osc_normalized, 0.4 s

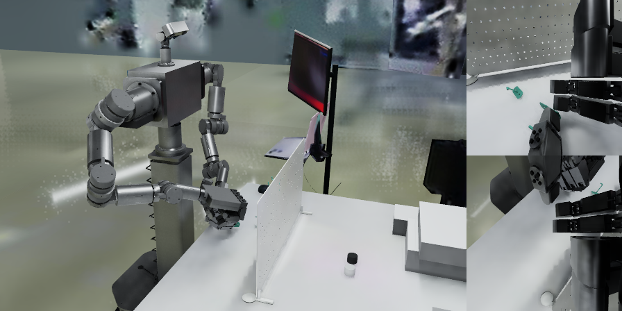R 295 -202 170, -30 0 -96, -95 5 30, 18, tips -109 -55 139, -104 -73 136, -81 -90 136, -51 -80 42, -35 -101 42. L 292 5 42, 75 30 -59, 51 -82 24, 12, tips -108 65 134, -99 77 131, -75 91 131, -46 83 42, -29 104 40. Camera 898 -1679 1015, -32 88 -34, 94 34 0

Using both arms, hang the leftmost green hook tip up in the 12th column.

[0.000, 0.000, 0.000, 0.000, 0.000, 0.000, 0.79, 0.000, 0.000, 0.000, 0.000, 0.000, 0.000, 0.000, 0.000, 0.000, 0.000, 0.000, 0.000, 0.000, 0.000, 0.000, -0.047, 0.126, 0.020, -0.152, 0.180, 0.155, 0.88, 0.000, 0.000, 0.000, 0.000, 0.000, 0.000, 0.000, 0.000, 0.000, 0.000, 0.000, 0.000, 0.000, 0.000, 0.000]
